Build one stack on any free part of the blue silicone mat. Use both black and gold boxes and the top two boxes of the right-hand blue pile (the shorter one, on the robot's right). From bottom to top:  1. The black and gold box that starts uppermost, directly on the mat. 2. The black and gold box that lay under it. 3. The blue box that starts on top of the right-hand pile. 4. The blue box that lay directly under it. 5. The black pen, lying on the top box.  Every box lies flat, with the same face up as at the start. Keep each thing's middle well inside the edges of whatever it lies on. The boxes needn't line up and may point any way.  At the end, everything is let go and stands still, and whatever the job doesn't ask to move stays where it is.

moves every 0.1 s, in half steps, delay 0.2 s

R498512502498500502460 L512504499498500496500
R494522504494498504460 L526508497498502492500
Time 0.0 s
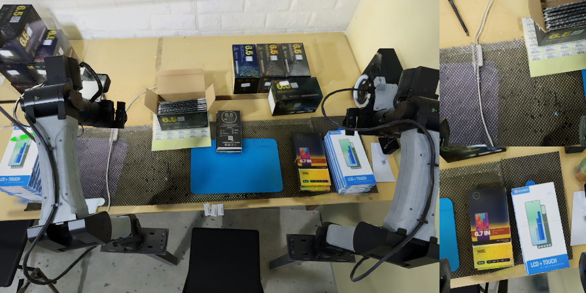C563 R601654343503587549600500494098 L427655350501588547600502495098

R486556509487496511460 L562522495495502482500
R479582515481494517460 L595534491491504472500
R467620522473490525460 L633544489490504457500
R456638530468488532471 L655542486493502448500
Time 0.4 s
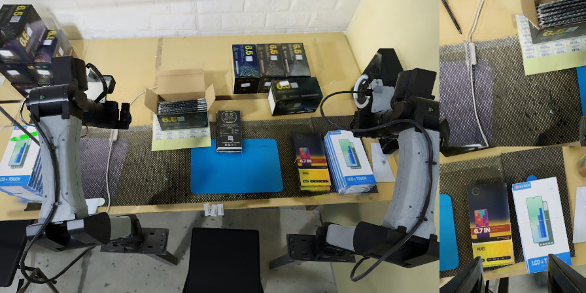C563 R600663343500591541600503494022 L436660349508591541599495491098

R450650536468486536486 L671540486493500442500
R448652537468486538500 L677538489491496437500
R446650537470486539500 L678536495491494435500
R444648535470488541500 L678534499489494433500
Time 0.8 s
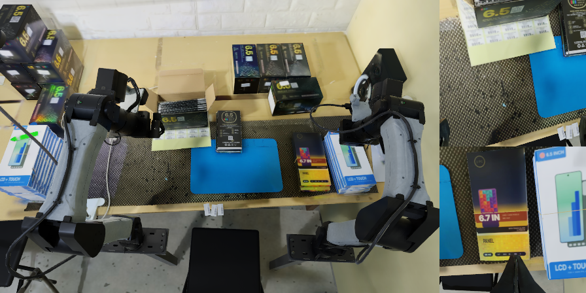C563 R596686346485597521599516496000 L458669345528590533596475488098

R446636529474488537500 L680530501491496431500
R451624524478488533500 L684524503491496429500
R461598514489490525500 L688524503492498427500
R470580508495492520500 L692522506490498427500
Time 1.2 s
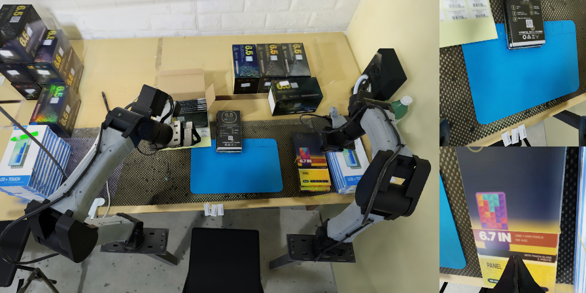C563 R590710350470595503595530496000 L485680342551582525586450490098

R476554501499494514500 L694524508488500427500
R478538499500496510500 L694520510488500427500
R480524497500496510500 L694512510490500427500
R480522495498496510500 L694506508492502425500
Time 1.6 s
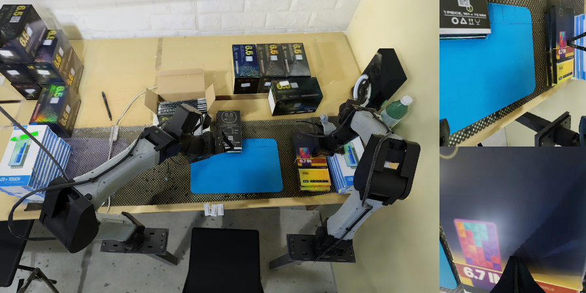C563 R589720351466594501594534497000 L512692340571568517569428496098

R470520495498496510500 L682502511495502434500
R460520492498496510500 L668500512499502440500
R444520491498496510500 L639490515502500452500
R430520489498496510500 L623476522506500460500
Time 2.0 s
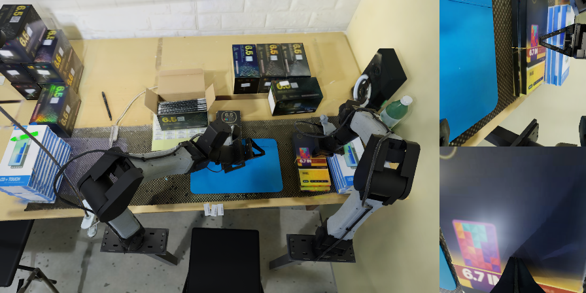C563 R589720352466594502594534497000 L540706338585551511551414504098

R421520486496496510500 L595456527510498466500
R419520480491498512500 L571456526511498473500
R427520476489500511500 L541464518509498480500
R435520471487502511500 L527472513507496486500
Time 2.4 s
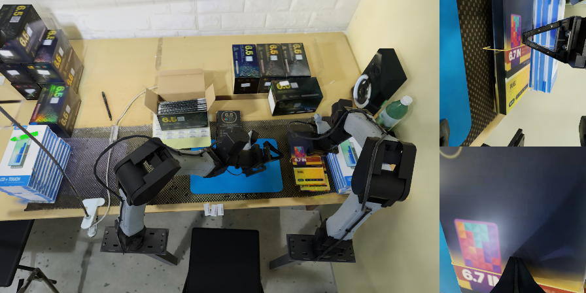C563 R581720353467594505594533501000 L552706340591541510541409503098

R449520469485502511500 L519476511507498488500
R461520470485502511500 L517478511506498490500
R468506468485502513500 L517478511506498490500
R470490468485500511500 L518480509506498492500
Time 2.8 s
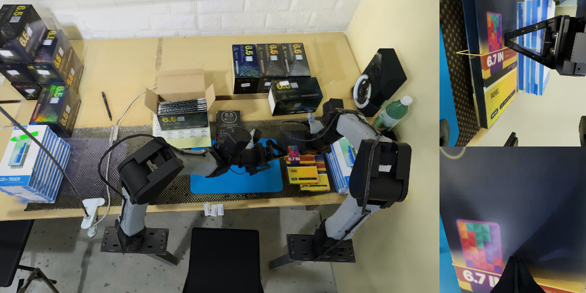C563 R578720354467594506594533501000 L553705340591539510539408503098

R478446465492500506500 L516482509504498492500
R486402463498502500500 L510488504504498494500
R514360459519506479500 L504494504
R548334462542512460500
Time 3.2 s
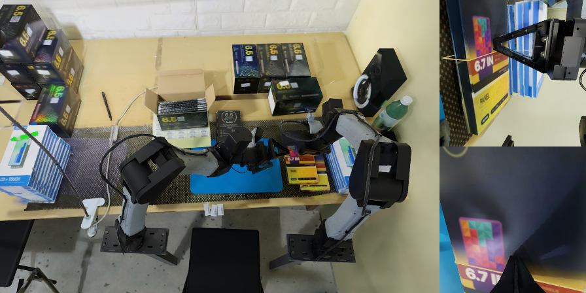C563 R577717352467594505594533501000 L555703341593536512536407501098

R562350459549514450500
R564384457541514450500
R550440460520514461500
R540476466507512472500
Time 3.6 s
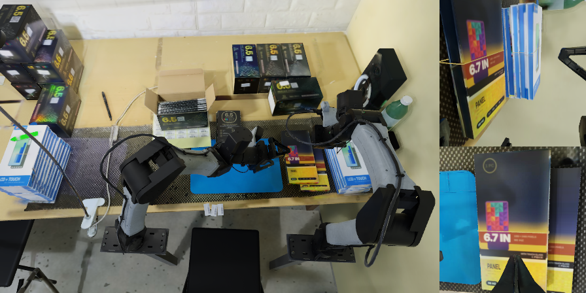C563 R584689350486592537599514504000 L556703342593535513535406500098

R525498473499508484500
R515502477497506490500
R507500482496504494500
R505498482496504496500
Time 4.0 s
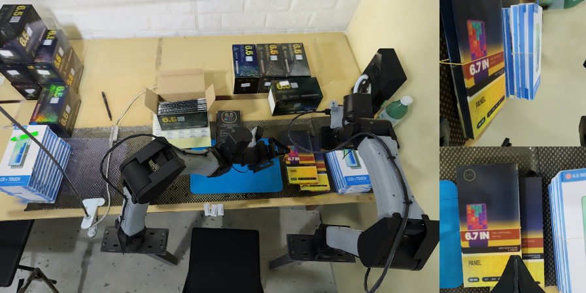C563 R588687348497591541600503500000 L556703342593535513535406500098

R503498484
R501498484
R501498484
R499498488
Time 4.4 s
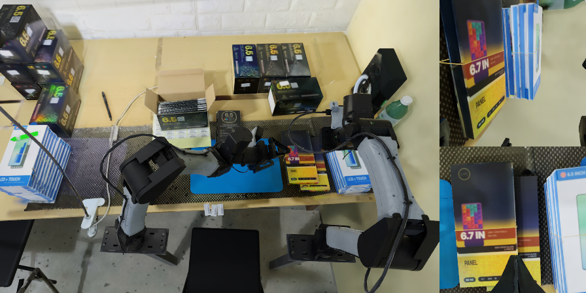C563 R589687348499592540600501500000 L556703342593535513535406500098

R498500492
R498504496
hold
hold
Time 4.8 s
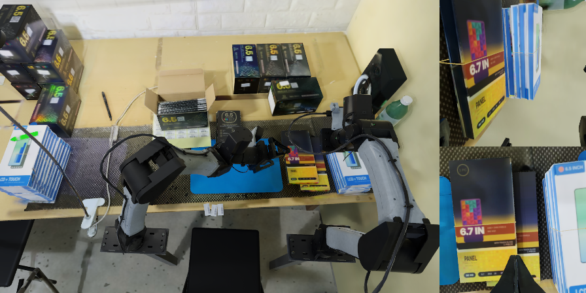C563 R588686346500592540600501499000 L556703342593535513535406500098

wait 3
L504510498
L510520498
L524540501
L538552504
L550552506502498496500
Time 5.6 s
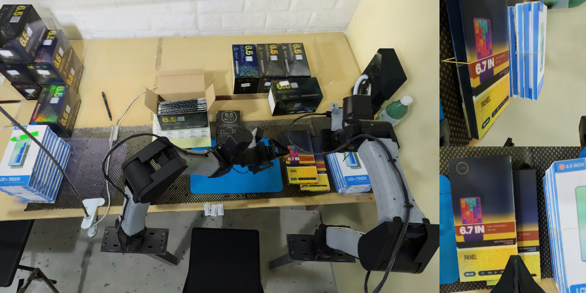C563 R588687346500592539600501499000 L556707341592537512537407502098

L556546509504496494500
L557518513506496490500
L556512511504496494500
L548514506
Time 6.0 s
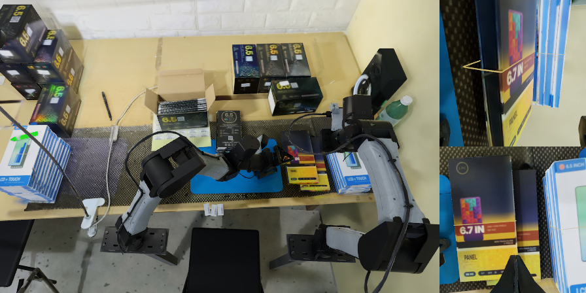C563 R588687346500592539600501499000 L565716342593536512536407500098

L542516506
L538514508
L536516508496498504500
L530518505496498506500
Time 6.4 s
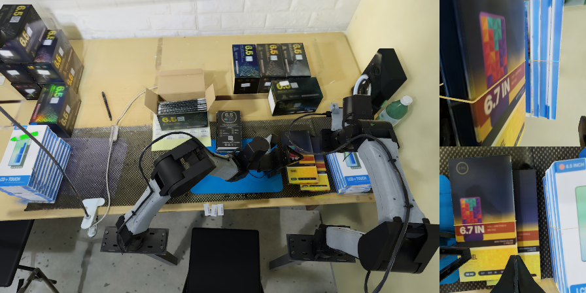C563 R588687346500592539600501499000 L572717343593533513534406499097

L524520503496498506500
L512512501496498506500
L506504500496498508500
L500504498496498508500
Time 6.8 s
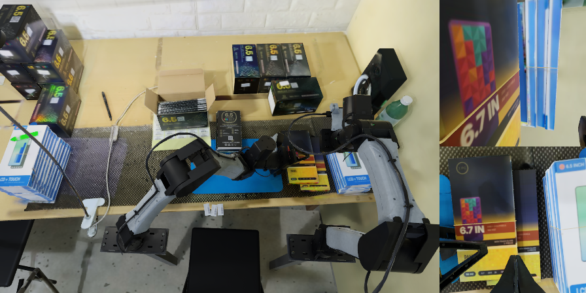C563 R588687346500592539600501499000 L576717344594533513533406499097

L500504498496498506500
hold
hold
hold
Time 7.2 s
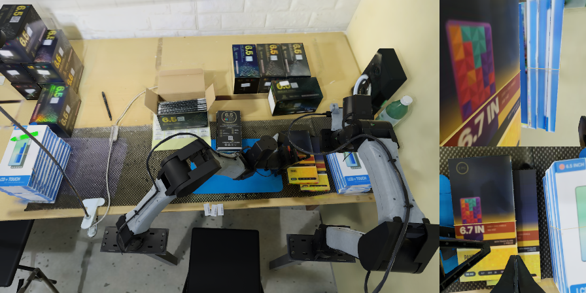C563 R588687346500592539600501499000 L577717344593534513534406500097

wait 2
L498504498
L498504498
L498504498
L498504498
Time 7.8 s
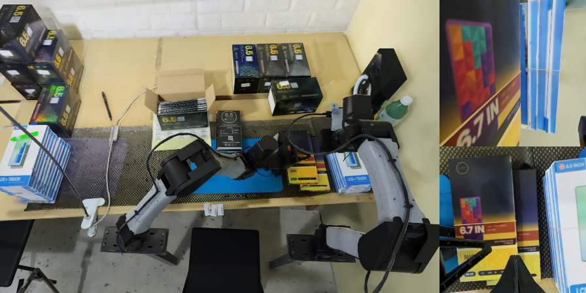C563 R588687346500592539600501499000 L577717344593534514535406501097

L496502498
L496502498
L496502498500500502460
L494502498500500502460
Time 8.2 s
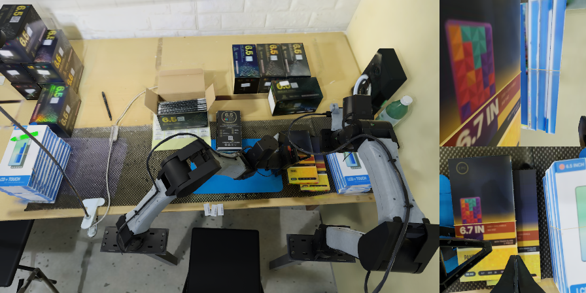C563 R588687346500592539600501499000 L577717344593535514535406501097

L494492500502500498460
L496478502504500492460
L496472504506500490460
L498464506507500488471
